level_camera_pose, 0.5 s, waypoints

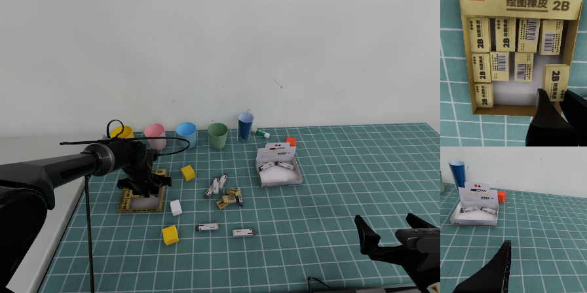R 363 426 164, 7 35 93, 99 -15 -2, 100. L -206 553 299, 0 100 10, 100 -1 6, 22. Camera 603, 1 75 66, 100 -1 0
R591606291507535593599485498100 L449638325500600510600499506022

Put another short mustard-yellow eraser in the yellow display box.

L448643325501599511600499504015
